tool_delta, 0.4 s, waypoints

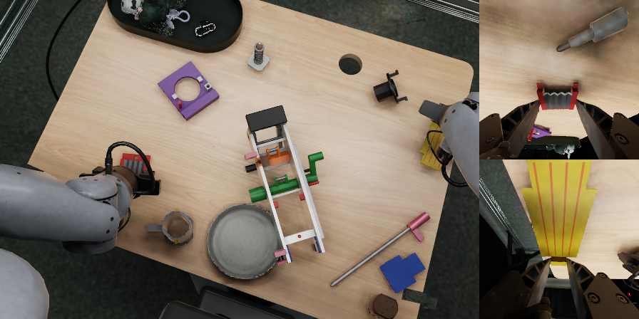R 416 908 358, 23 87 43, -89 1 45, 24. L -207 920 257, 5 87 50, -100 0 9, 55. Camera 937, 0 96 29, 100 0 0

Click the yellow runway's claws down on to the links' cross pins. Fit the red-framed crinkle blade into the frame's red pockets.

R493534437494497492476 L500500500500499499460
